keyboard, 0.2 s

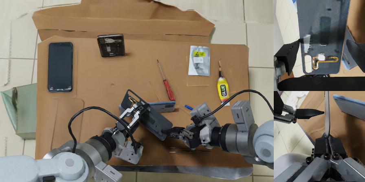R 73 1077 225, -79 58 20, 56 57 60, 2. L 14 1076 269, 56 57 61, -33 82 -47, 73. Camera 1224, 0 95 30, 100 0 0

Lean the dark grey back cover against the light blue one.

R> x2 L> d1 r1 s1 x17
